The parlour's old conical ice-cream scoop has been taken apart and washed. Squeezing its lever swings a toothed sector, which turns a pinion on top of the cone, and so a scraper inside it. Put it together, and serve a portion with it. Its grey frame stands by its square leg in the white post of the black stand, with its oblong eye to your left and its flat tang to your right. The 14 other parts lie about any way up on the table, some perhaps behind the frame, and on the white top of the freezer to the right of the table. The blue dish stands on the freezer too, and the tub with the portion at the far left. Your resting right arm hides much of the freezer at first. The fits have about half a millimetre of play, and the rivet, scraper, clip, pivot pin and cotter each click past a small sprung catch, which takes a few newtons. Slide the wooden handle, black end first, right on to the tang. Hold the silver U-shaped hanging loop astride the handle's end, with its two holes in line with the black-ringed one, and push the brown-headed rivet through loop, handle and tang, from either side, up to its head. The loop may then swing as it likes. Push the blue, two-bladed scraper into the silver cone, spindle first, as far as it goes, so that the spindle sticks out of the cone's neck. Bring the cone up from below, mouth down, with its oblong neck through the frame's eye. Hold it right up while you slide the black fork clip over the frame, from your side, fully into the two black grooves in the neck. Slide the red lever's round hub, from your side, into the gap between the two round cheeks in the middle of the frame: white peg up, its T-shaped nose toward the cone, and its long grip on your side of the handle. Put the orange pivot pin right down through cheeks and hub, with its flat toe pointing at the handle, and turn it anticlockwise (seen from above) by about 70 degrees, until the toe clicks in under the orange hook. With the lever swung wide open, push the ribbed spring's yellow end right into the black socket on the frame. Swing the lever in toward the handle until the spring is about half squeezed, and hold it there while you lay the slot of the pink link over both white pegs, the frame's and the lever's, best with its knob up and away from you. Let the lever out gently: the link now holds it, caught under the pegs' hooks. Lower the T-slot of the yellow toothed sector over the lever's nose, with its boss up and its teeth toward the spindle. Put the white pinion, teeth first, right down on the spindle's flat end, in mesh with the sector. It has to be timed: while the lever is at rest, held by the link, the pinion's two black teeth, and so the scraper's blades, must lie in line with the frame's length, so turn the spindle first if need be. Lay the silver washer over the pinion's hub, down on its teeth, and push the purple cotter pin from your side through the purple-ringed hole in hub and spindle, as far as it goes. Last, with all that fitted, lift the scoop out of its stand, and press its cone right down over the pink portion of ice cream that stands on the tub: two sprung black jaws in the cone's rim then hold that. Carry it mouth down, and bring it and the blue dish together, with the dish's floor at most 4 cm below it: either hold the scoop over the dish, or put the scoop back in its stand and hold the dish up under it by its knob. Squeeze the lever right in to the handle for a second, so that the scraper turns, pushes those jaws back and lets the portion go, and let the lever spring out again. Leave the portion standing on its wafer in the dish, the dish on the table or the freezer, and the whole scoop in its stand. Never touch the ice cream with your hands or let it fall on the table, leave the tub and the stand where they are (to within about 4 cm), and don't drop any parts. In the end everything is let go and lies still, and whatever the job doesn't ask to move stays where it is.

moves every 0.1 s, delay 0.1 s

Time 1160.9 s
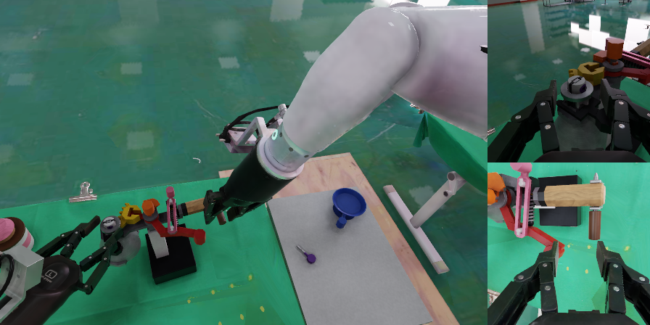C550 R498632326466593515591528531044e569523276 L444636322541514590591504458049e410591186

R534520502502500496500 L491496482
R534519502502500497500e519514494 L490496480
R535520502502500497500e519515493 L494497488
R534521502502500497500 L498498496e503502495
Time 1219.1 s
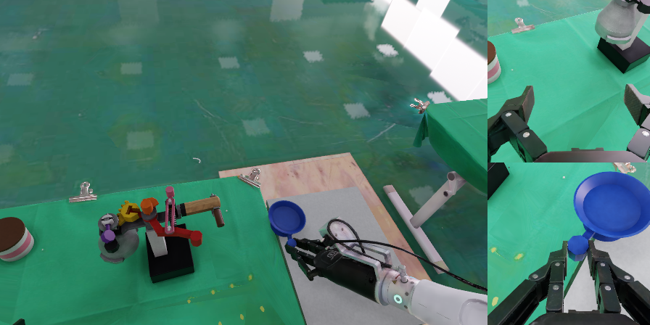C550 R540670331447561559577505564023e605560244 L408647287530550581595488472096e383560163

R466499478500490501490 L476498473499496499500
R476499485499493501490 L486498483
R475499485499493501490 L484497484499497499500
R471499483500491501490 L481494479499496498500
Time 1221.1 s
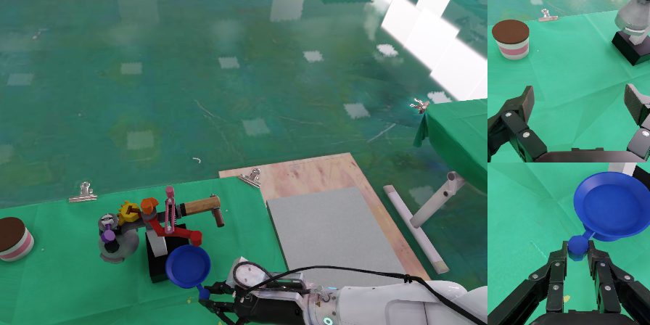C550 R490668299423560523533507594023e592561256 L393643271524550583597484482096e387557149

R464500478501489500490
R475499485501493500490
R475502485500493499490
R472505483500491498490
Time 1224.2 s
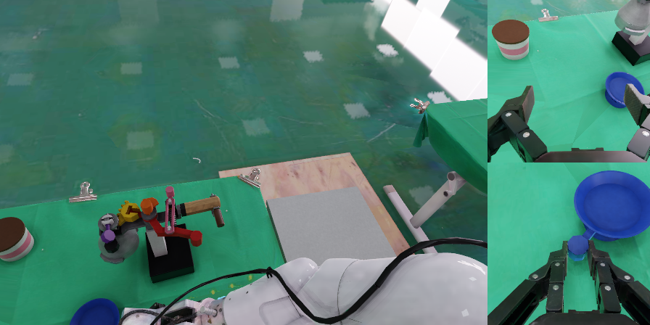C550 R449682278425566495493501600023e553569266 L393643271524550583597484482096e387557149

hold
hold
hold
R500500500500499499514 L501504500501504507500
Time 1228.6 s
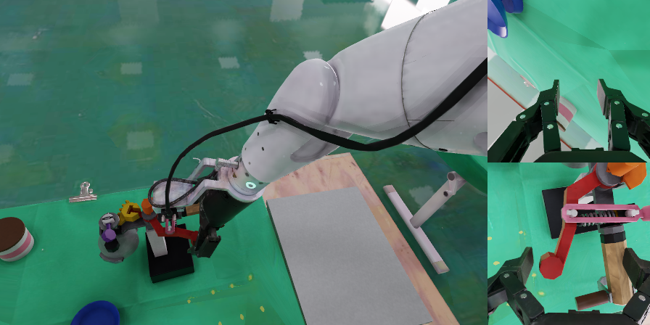C550 R482642325461591516491479597097e547512277 L397678268504566575433558453043e407580147

L506504505501512516500
L507504505501512516500
Re507504501 L508504506502512516500
Re508504501 L508504505502511515500
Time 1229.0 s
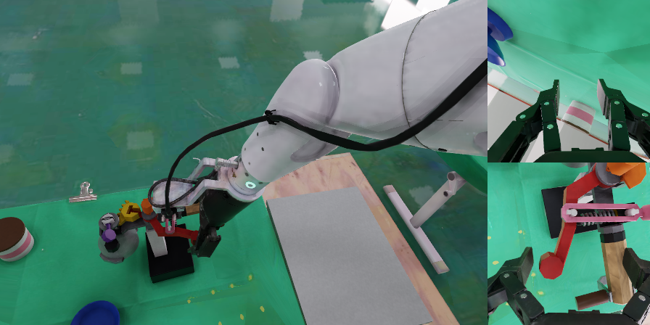C550 R482642325461591516491479597097e547512277 L399680269502566575417543465043e410582148

L508504505501510515500
L507502506501511516500
L510500508501512516500
L509500508501512516500
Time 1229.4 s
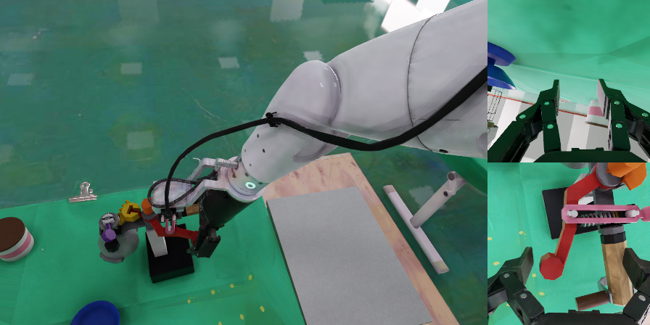C550 R482642325461591516491479597097e548513277 L403682271500565576404520483043e414584148

L511500508501512516500
L511500507501512516500
L511499507502512516500
Re507504501 L509497508502512516500
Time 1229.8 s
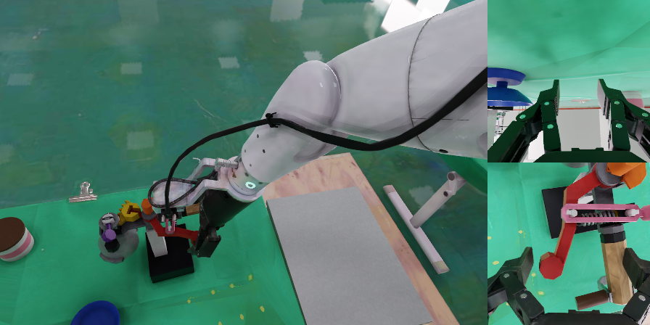C550 R482642325461591516491479597097e549513277 L407683273498564577400497500043e417587149

Re508505501 L510498506501512516500
L509497507501512516500
L511497506501512516500
L510497506502512516500
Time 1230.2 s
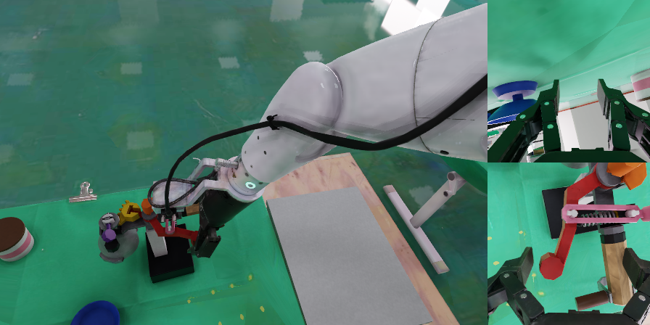C550 R482642325461591516491479597097e550514278 L410682275497562578404477515043e420588149

L511495506502511515500
L510496503501512516500e509503498
L511495504501512516500
L511496503501511515500
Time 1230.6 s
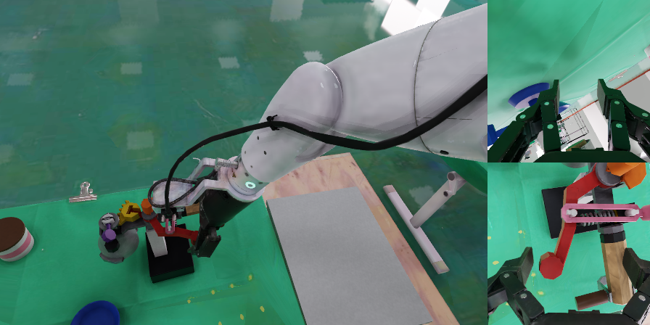C550 R482642325461591516491479597097e550514278 L415681277497560580417454531043e423589149

Re506505501 L510495504502511516500
Re507505501 L511495503502510517500
L512497501501510517500
L512496500501510516500
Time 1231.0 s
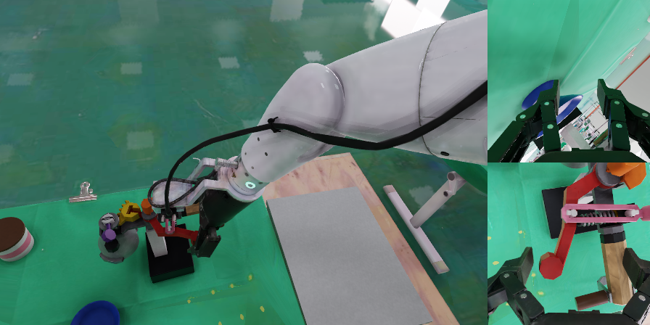C550 R482642325461591516491479597097e552516278 L419680278495558582438434543043e428590148

L510494502501510517500
L511494502501510517500
L512495502501509516500
L511496501501509517500
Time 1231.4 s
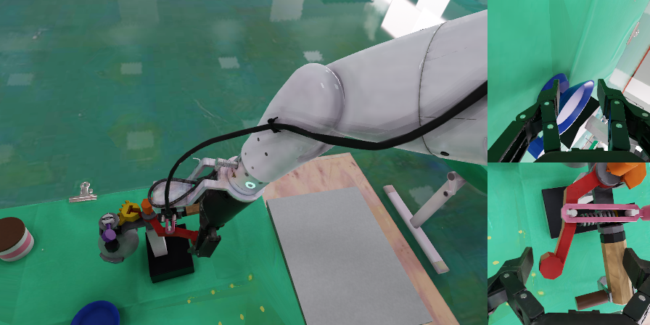C550 R482642325461591516491479597097e552516278 L424679278494556583463422550043e435591147

L512497501500509517500
Re506505500 L511498500500509517500
Re506505501 L511497500500509517500
L512498499499509518500
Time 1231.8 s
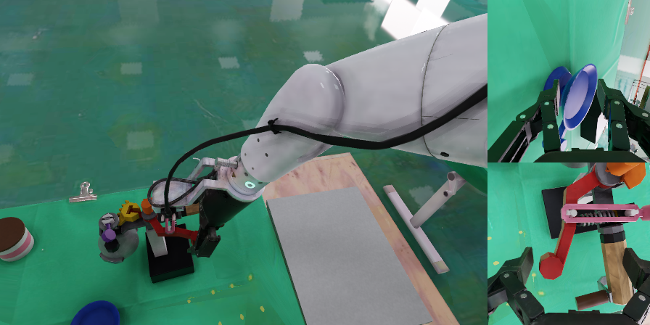C550 R482642325461591516491479597097e553516278 L428678278491553584491416553043e442592146

L512499498499508518500
L512499499499508517500
L511500498498506515500
L511500499498504511500
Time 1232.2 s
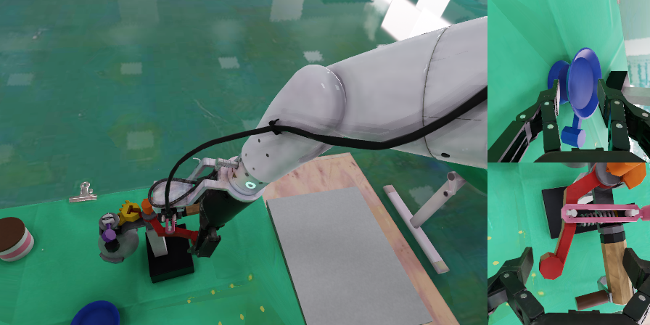C550 R482642325461591516491479597097e553517278 L432678278489552585519417553043e447592146

L509500498498503510500
L509500497498503509500
Re506505500 L508499497498503508500
Re506506500 L507498498499504509500
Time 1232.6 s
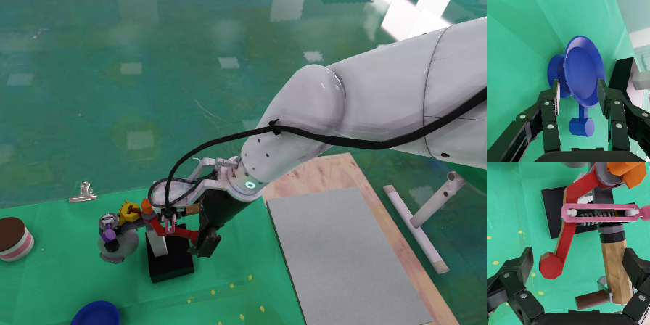C550 R482642325461591516491479597097e553517278 L436678277487552584539425553043e447592146

L505499499499503506500
L502500499499502503500
hold
hold
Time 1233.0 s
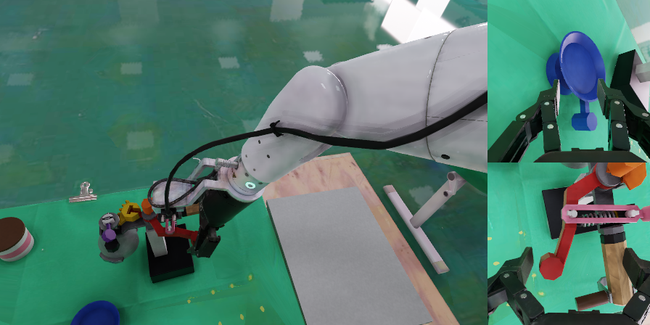C550 R482642325461591516491479597097e554518278 L437678276486552584546428552043e447592145

hold
hold
hold
L505500498499504507500
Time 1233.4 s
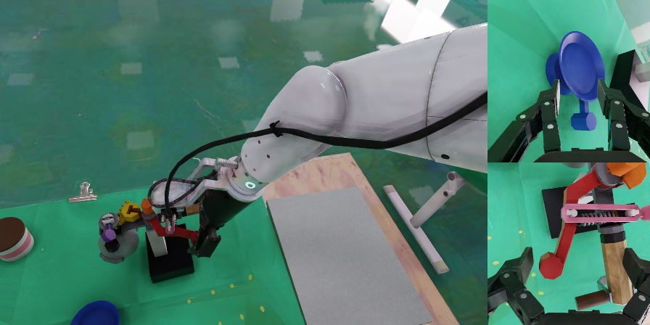C550 R482642325461591516491479597097e555519278 L437678276486552584546428552043e447592145

L510499496498508514500
L512500495497509516500
L511500494497508516500
L510498494498508516500
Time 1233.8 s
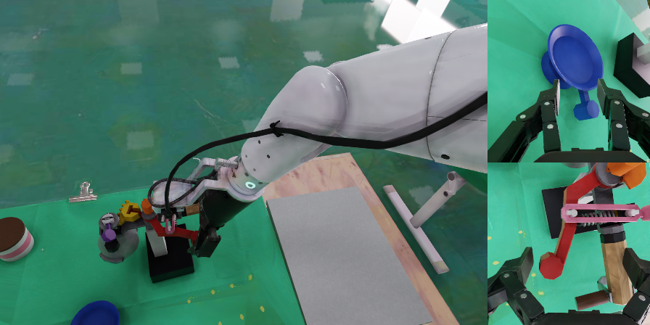C550 R482642325461591516491479597097e555519278 L441677275486552584563439548043e447592145

L509499494497509517500
L509498494497509517500
L510497494497508516500
L509497494497509517500
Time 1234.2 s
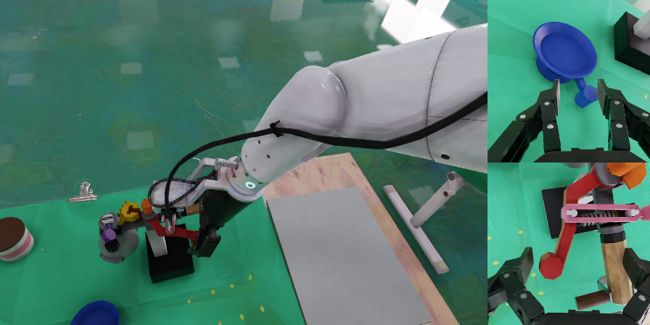C550 R482642325461591516491479597097e555519278 L445676272484551584584462539043e447591144

Re505505500 L508498494498508515500
Re505506500 L504498497499505509500
L505499497498505508500
L505497497498505510500e491502503
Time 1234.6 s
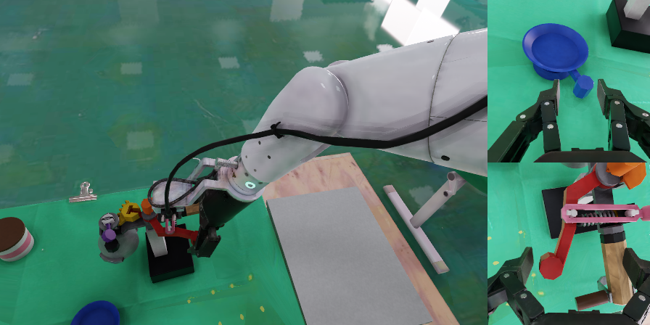C550 R482642325461591516491479597097e556520278 L448676271483551584593480531043e446591144

L506497496498505510500e490502504
L503500499499507512500
L503502501498507513500
L502502502499505508500
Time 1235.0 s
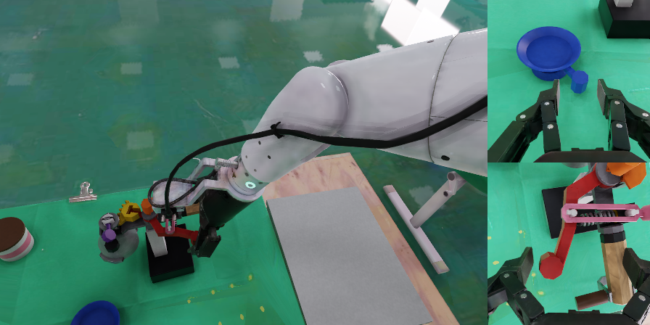C550 R482642325461591516491479597097e556520278 L450675269483551585597493524043e444592145

L501500502e497502503
hold
hold
hold
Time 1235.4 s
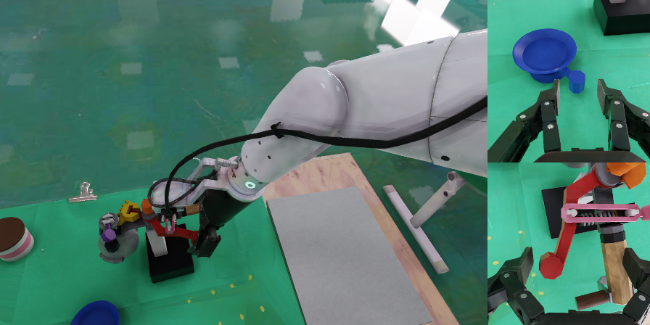C550 R482642325461591516491479597097e556520278 L451676270483550585598500520043e444592147

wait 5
L500507506500502501500
L500515512501503501500
L499515515
L498513515e490509523
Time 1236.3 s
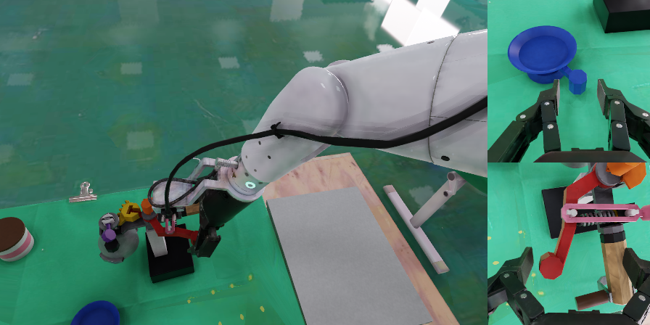C550 R482642325461591516491479597097e556520278 L450680272484550585598500518043e442594151

L498509512e490507519
L498506508
L499504502500501500466
L501501501500501500466
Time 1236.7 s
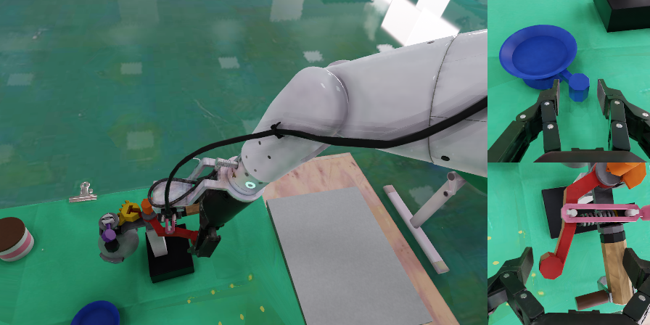C550 R482642325461591516491479597097e556520278 L449683277485549586599501517038e440597157

L501500500500500500477
L501500500500500499487
L501500500500500499487
L501500500500500500487
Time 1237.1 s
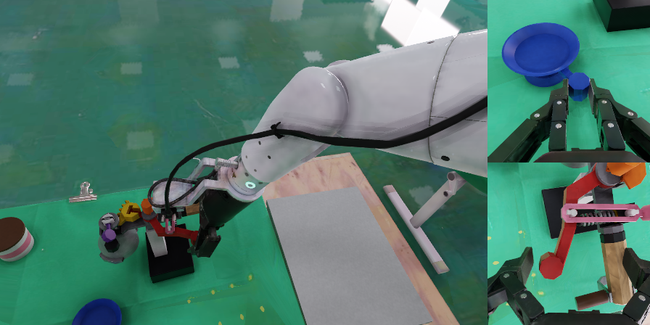C550 R482642325461591516491479597097e556520278 L449683277485549586599501517023e440597157

L501492500
L501485500
L499476501
L498472500e488494490
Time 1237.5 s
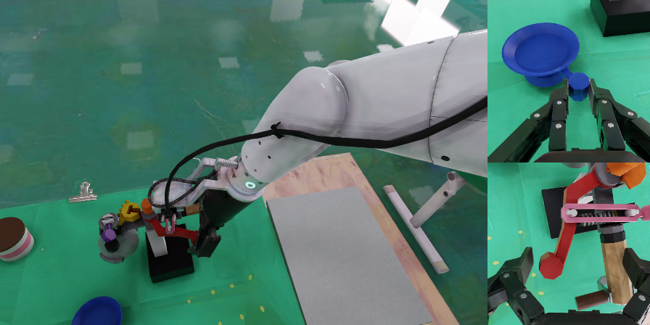C550 R482642325461591516491479597097e556520278 L450679277485549586599502516023e439596155

L499481500e489497496
L499495500
L499500500
hold
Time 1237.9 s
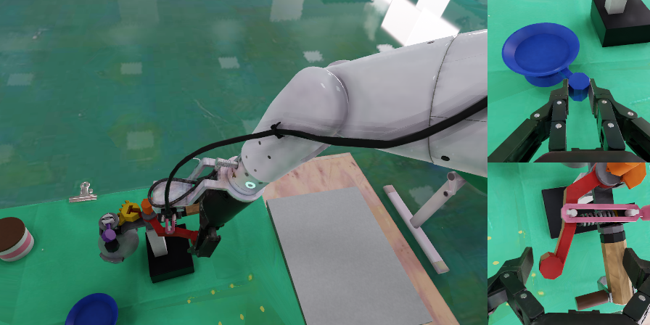C550 R482642325461591516491479597097e556520278 L450674277485549586599501517023e436595153

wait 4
L495504509502507498490
L490509518504513496490
L483510523502517498490
L488507525500519498490
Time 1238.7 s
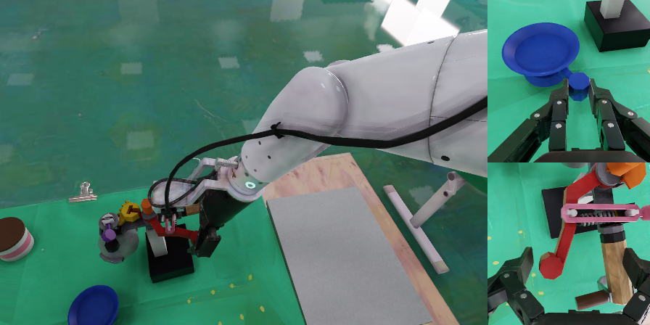C550 R482642325461591516491479597097e556520278 L447676281497547588600495506023e424593159

L489501530498518499490
L489497532496518501490
L496489534494515501490
L497487531493513504490
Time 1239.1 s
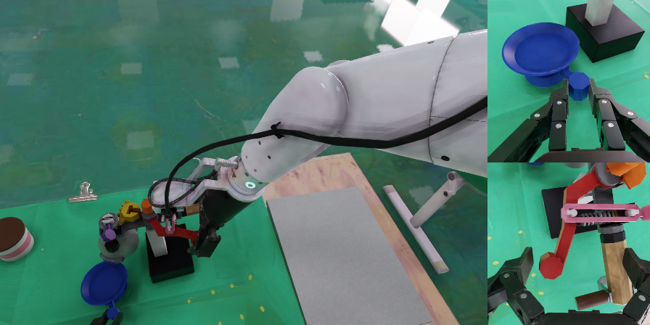C550 R482642325461591516491479597097e556520278 L444676294520550584598492481023e403586174

L504487524494509501490
L506490519499506503490
L510494515502506504490
L512495513502505503490
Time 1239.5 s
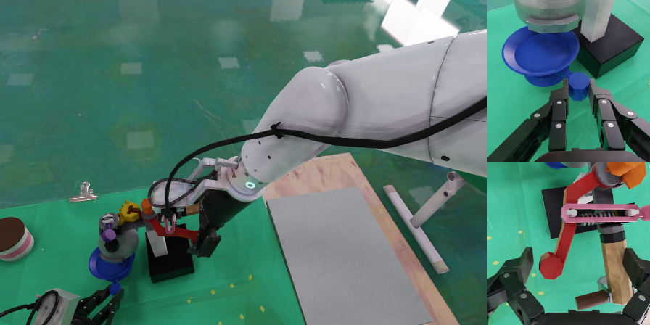C550 R482642325461591516491479597097e556520278 L444672303528555579595496469023e397582182

L507495512502504503490
L507499506504503502490
L507500504506503501490
L506493502505504501490
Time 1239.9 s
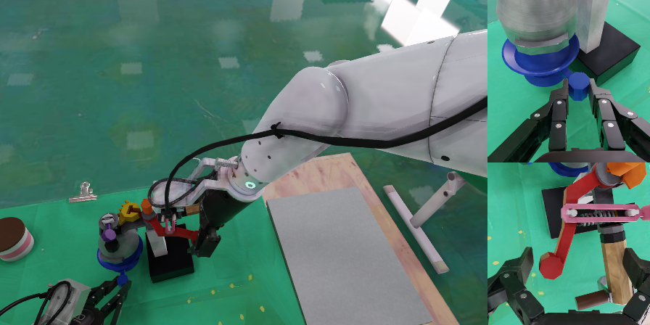C550 R482642325461591516491479597097e556520278 L448671307530553579594500465023e397582186

L502482503504504503490
L499486503
L500496500
L500501498
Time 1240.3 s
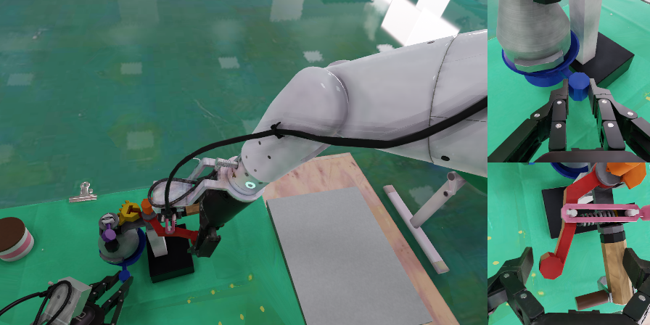C550 R482642325461591516491479597097e556520278 L449667308531550581592504462023e395580188

hold
hold
hold
hold
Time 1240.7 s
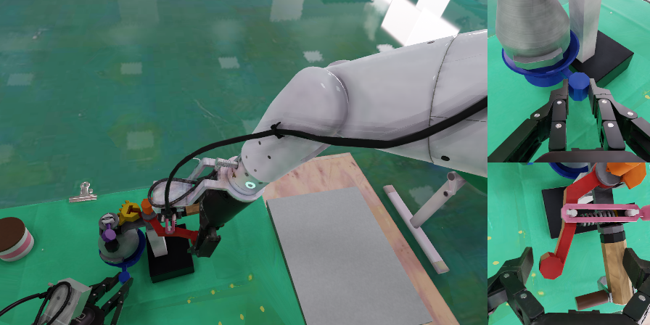C550 R482642325461591516491479597097e556521278 L449667307531550580592503462023e395580187

R503499507501500502500 L498499500
R505499515501500505500 L496498500500500499490
R507500520500501504500 L497498500
R506500520 L498499501
R499505515
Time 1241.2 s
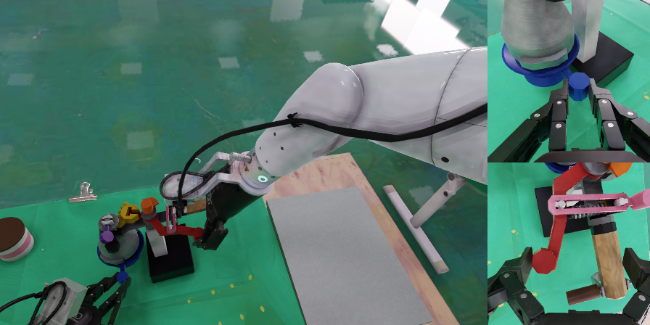C550 R484642330458589516491479597097e559525278 L448666307532550580592502462023e394579188

R494509509
R492509505
R495502504501500500484
R497498501501500500484
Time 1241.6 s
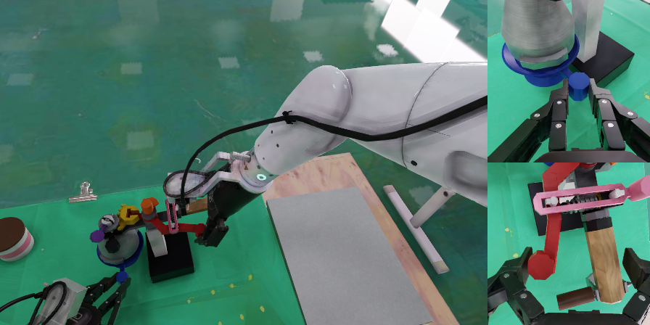C550 R484646332458589515492480598095e556530279 L448666307532550580592502462023e394579188

R499495503501500501479
R499495504501500501486e505503499
R499496504501500501484
R499497504500500501490
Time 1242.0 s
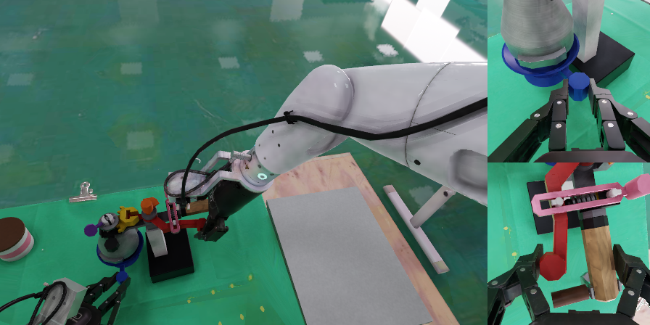C550 R484645333458589516491478597075e557530278 L448666307532550580592503462023e394579188

R499498505500500501487
R499499505500500500490
R499499505500500500486
R498499505500500500490
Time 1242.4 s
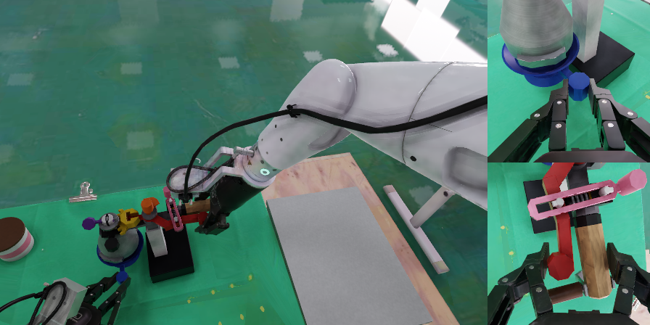C550 R485644334458589516491479597063e556531278 L448666307532550580592502462023e394579188

R498500503500500500485
R498500500500500500488
R497500499500500501492
R497500499500500501493
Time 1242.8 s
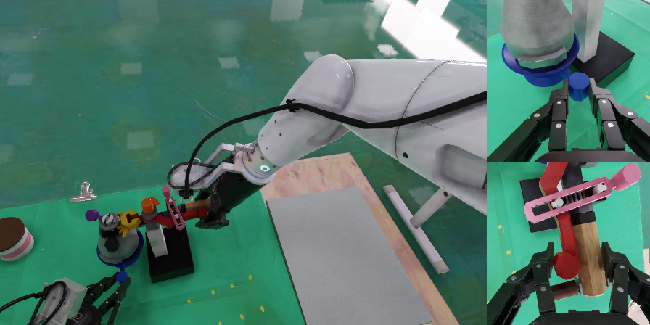C550 R485644336458589516492478597053e555531279 L448666307532550580592502462023e394579188

R497500499500500500493
R498500499500500500493
R497500499
R497500499
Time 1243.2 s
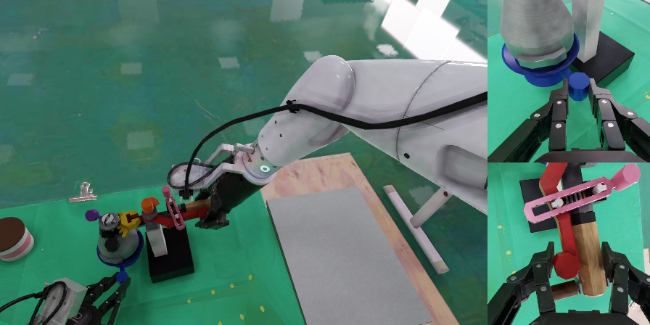C550 R485644336458589516492478597053e555531279 L448666307532550580592502462023e394579189

R497500499
R497500499
R497500499
R497500499
R497500499
R497500499
R497500499
R497500499
R497500499
R497500499
R497500499
R497500499
R497500499
R497500499
R497500499
R497500499
R497500499
R497500499
R497500499
R497500499
R497500499
R497500499
R497500499
R497500499 L500505500
R497500499 L500511500
R497500499 L500514499
R497500499 L501513500
R497500497500500500514 L500512500
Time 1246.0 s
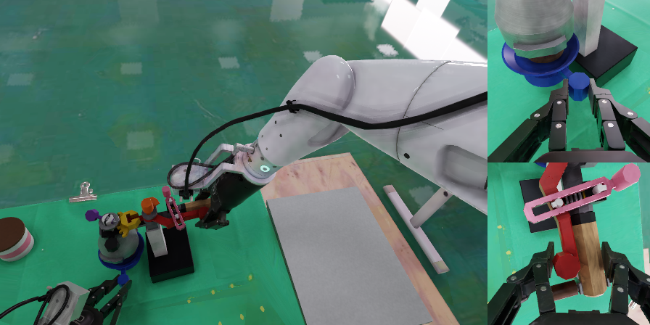C550 R485644336458589516492478597053e555531278 L448671307532550580593502462023e395580191

R497500495500500500507 L501512500
R497500493500499501515 L500508500
R497500494501499501509 L501502500
R497500496501500500516
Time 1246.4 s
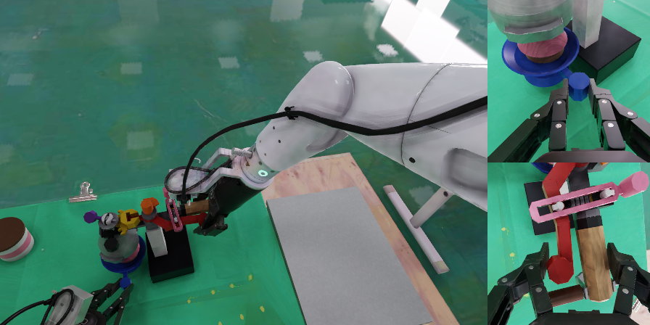C550 R484645333457589516492479597068e556531278 L448674307532550580592503462023e397581194

R498500500501500500511
R497501504500500500522
R496502507500500499517
R500494502500500499511
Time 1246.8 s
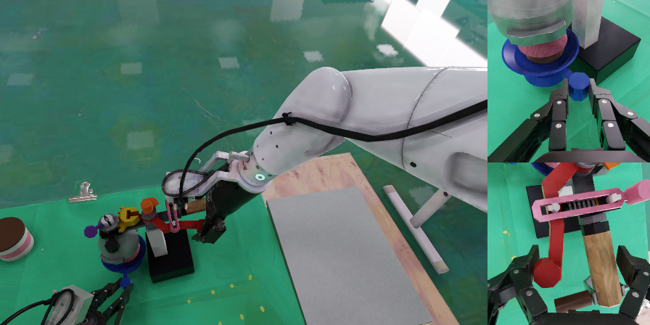C550 R483646333457589516492479597090e557531278 L448674307532550580592503462023e397581194

R504485497e513492499
R505485496e519489499
R503489495
R499493490
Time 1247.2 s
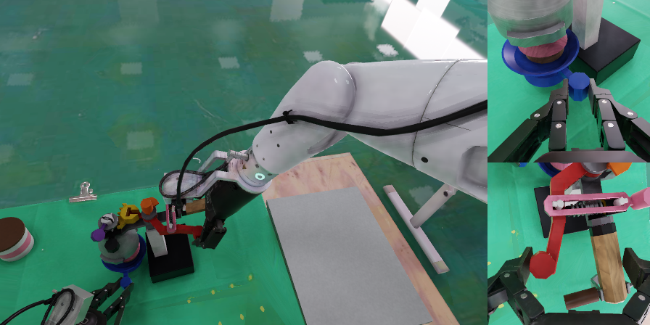C550 R483643329458590515492480598096e559529278 L448674307532550580592503462023e397581194

R498496487
R499490488
R500484489
R502483495
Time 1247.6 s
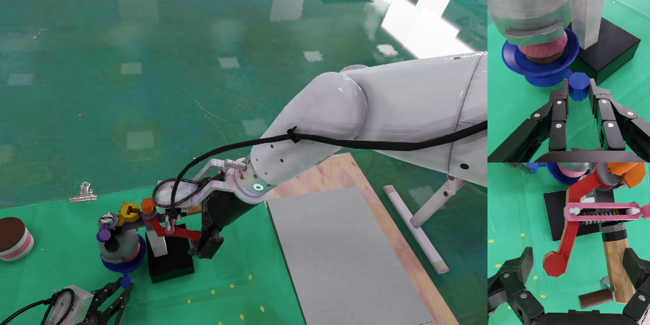C550 R482640323458589515492480598097e562524278 L448674307532550580592503462023e397581194

R503485500
R503489499
R502490500
R502491500
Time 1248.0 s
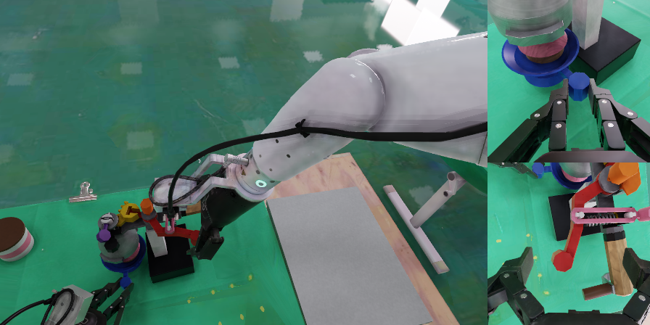C550 R482635321458589515492479597097e564520277 L448674307532550580592503462023e397581194

R502491500e507498498
R503492500e508498498
R501492500
R501495500
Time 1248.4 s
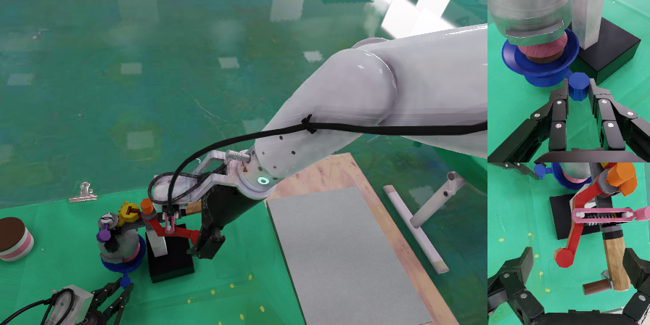C550 R482632320458589515492479597097e565519277 L448674307532550580592503462023e397581194

R501497503
R501498503
R501498503
R501499502
R501498503
R501499502
hold
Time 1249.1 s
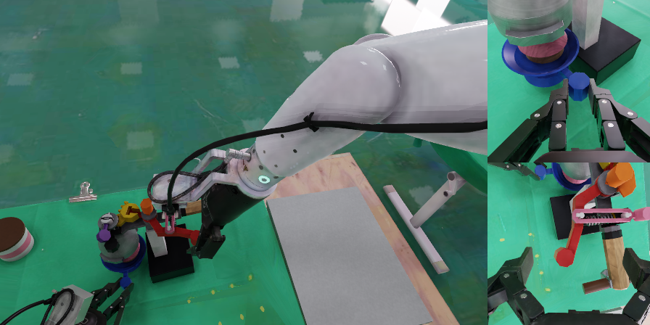C550 R482631320458589516492479597097e566518276 L448674307532550580592503462023e397581194

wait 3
R510494497 L495505499
R519487494 L491510497
R525484495499500500500 L489513497501501500490
R526484495 L492511498
